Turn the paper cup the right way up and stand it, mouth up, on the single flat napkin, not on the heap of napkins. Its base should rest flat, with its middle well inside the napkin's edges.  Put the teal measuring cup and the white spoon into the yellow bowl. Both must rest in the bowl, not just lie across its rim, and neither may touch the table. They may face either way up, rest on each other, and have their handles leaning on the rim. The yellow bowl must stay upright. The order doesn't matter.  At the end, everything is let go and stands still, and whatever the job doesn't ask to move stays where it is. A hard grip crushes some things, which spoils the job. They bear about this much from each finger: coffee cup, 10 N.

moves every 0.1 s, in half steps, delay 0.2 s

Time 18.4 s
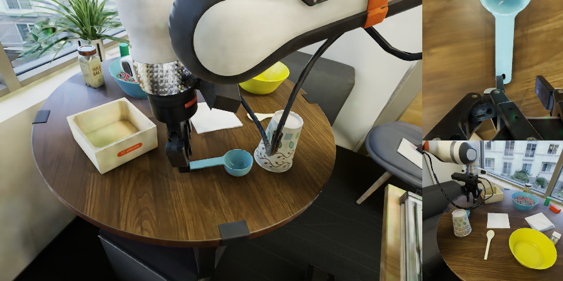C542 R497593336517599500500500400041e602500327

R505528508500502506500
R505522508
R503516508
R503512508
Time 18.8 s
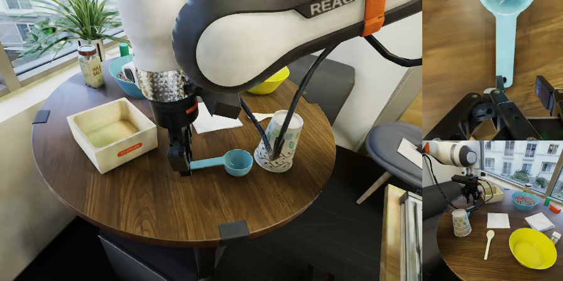C542 R497595336516599499500499400041e602500327

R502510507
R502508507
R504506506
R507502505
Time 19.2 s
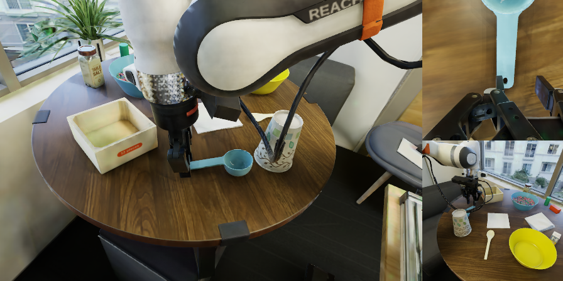C542 R497597337515599499500499400041e603500327

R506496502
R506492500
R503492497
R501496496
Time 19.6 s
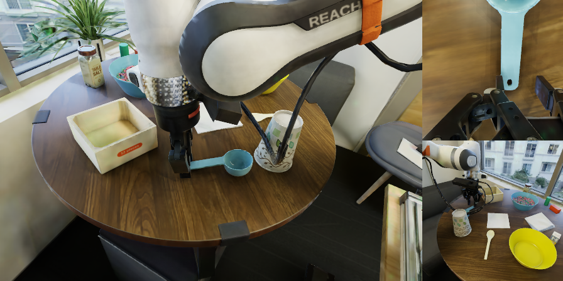C542 R497597338514599500499500400041e603499327

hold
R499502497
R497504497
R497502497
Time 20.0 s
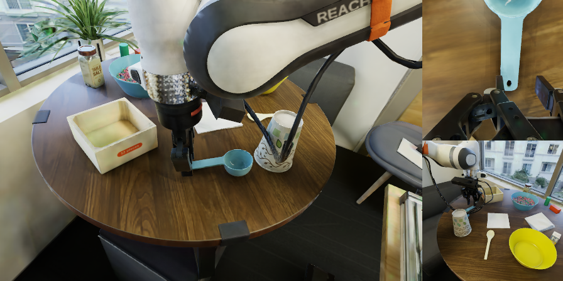C542 R498596338514599500500500400041e604498327

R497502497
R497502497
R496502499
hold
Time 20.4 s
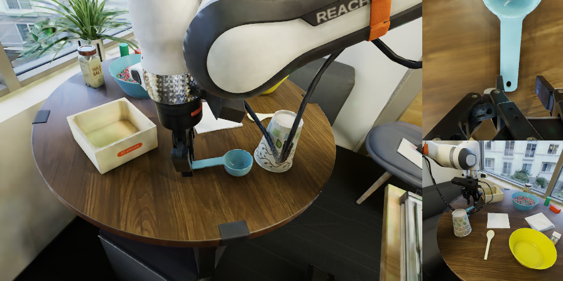C542 R498597337514599499499500400041e605498327

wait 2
R518492509
R536484518500498500500
R545478522
R555480519
R558484512
R555490506
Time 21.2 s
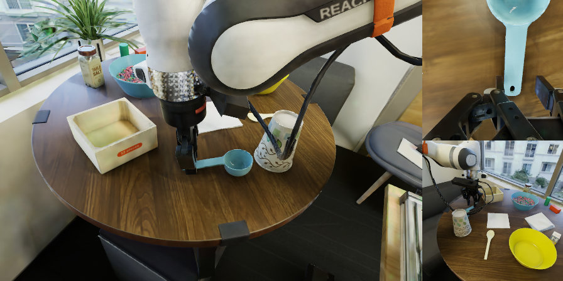C542 R501596340514599499500499400041e607496327

R551494502502498501500
R543496499
R537500499
R532504500
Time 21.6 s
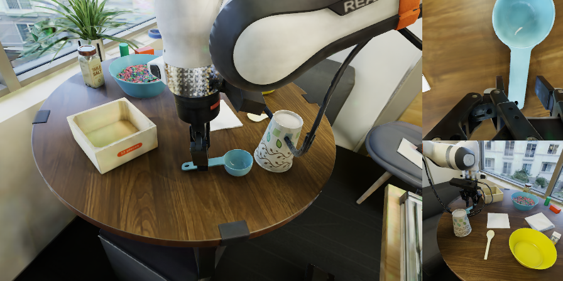C542 R506595340514599499501499400041e611493326

R530506501
R527508502
R523504502
R518498503
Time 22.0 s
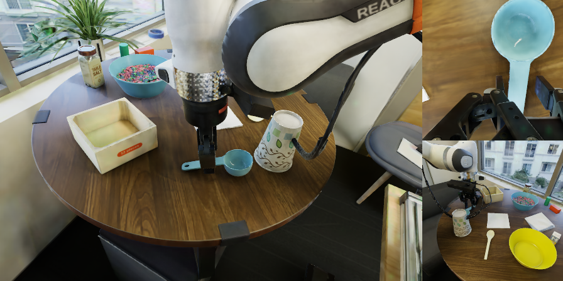C542 R509597340514599500501500400041e613491325

R514494503
R512492502
R510492502
R510494502
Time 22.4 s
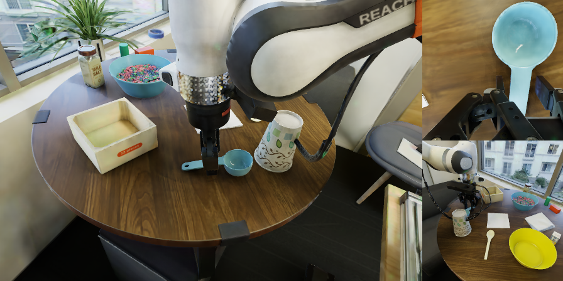C542 R510597340514599500501500400041e613491325

R511494500
R507496498
R503498497
R500500496
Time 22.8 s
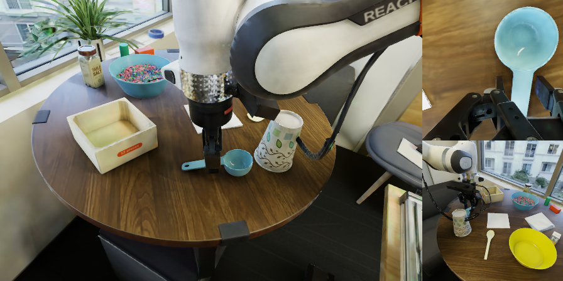C542 R511597341514599500501500400041e614490325

R499500497
R498502499
R498502499
hold
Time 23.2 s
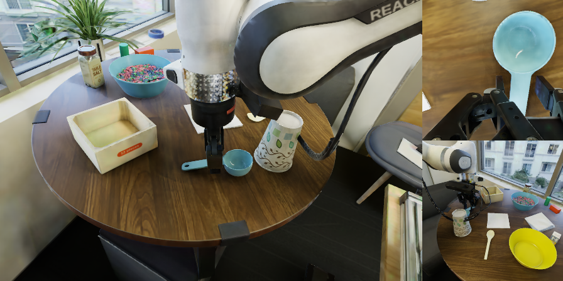C542 R512596340513599500501500400041e615490325

R498502499500500500460
R497500501500500500460
R497500501501500498461
R497500501501500498471
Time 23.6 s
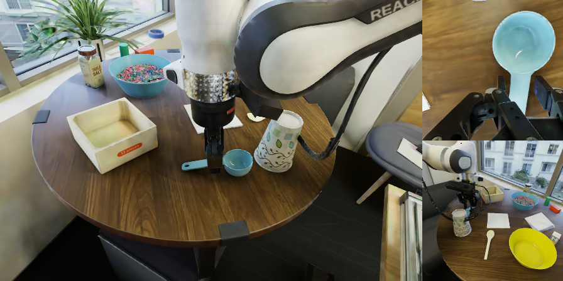C542 R512596340513599500501500400029e615490325

R497500501501500498478
R497502501501500498478
R497500501501500498478
hold
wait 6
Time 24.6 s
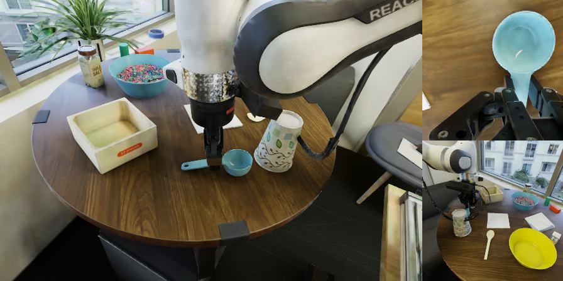C542 R511596340513599500501500400022e615490325

hold
hold
hold
hold
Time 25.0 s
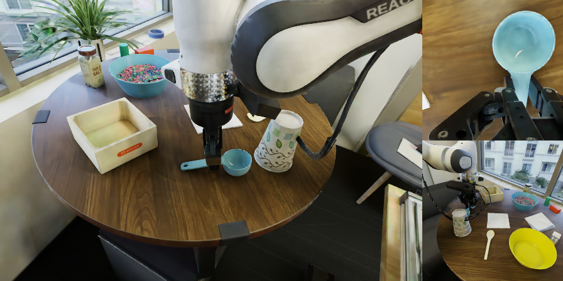C542 R511596340514599500501500400022e614490325

hold
hold
R500472500502504501490
R498440499501508503490
R494396500503512503490
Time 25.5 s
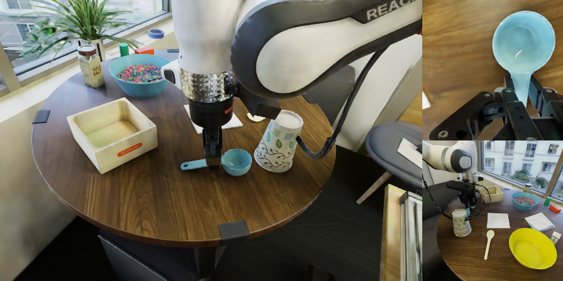C542 R511596340514599500501500400022e614490325

R492362499504516506490
R494338500504520506490
R496332499503522508490
R510360523505532510490
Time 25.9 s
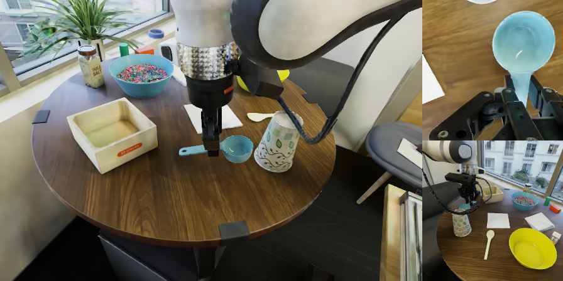C542 R509581342514599502495503400022e617489323

R523390547506540513490
R536438568508546514490
R546472582508546514490
R544494570505540510490
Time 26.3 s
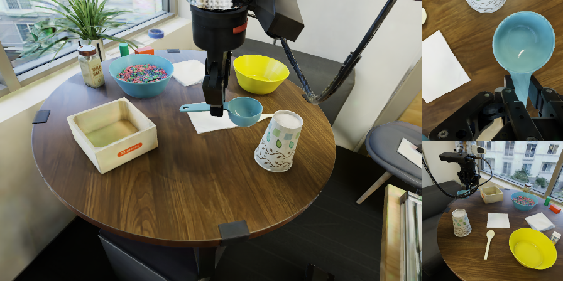C542 R510562348509599506479508403022e621486321

R546506569506538513490
R543510572509538516490
R538508562509534516490
R544506569511536517490
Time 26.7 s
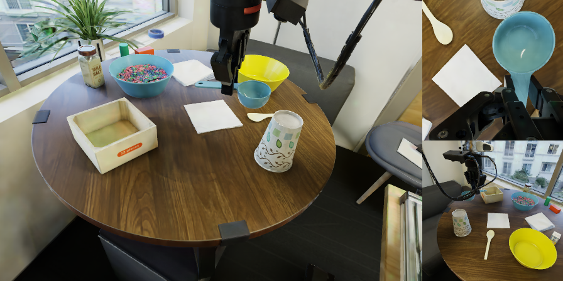C542 R516562360509599508460511409022e625484322

R547504574513538516490
R542504568511534515490
R545504573513536516490
R545504577513538516490
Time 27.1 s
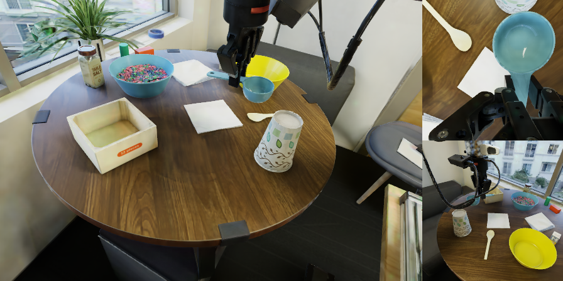C542 R521563370506599511444513418022e629483322

R542504570513534516490
R544504575513534516490
R547504578515536517490
R542504570513532516490
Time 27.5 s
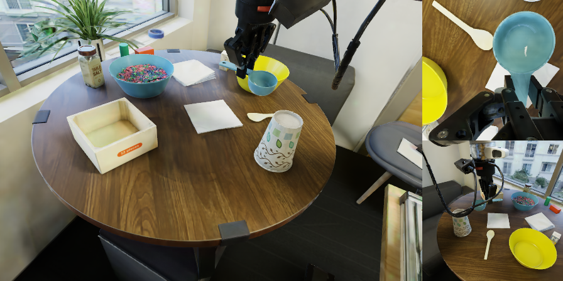C542 R526564381505599516430514430022e632482322

R545504573513534516490
R546504576513536516490
R542504568513532516490
R543504572513534516490
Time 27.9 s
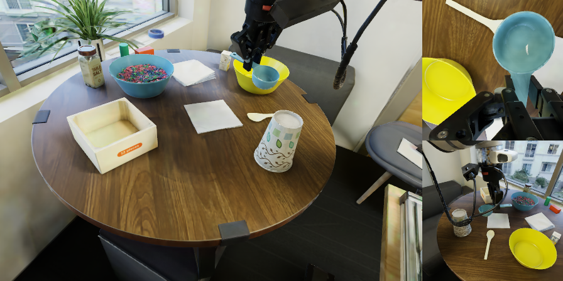C542 R531565393504598521418515445022e634481323

R545504577513536516490
R541502567514532514490
R543504572514534514490
R541504576513536516490
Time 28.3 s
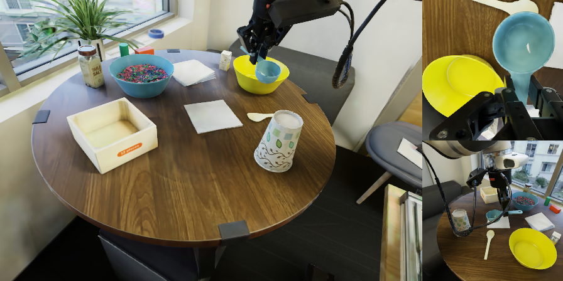C542 R537565404504597525409514461022e635481324

R536506568513532516490
R538508575513534516490
R538510579513536516490
R532510572511532515490
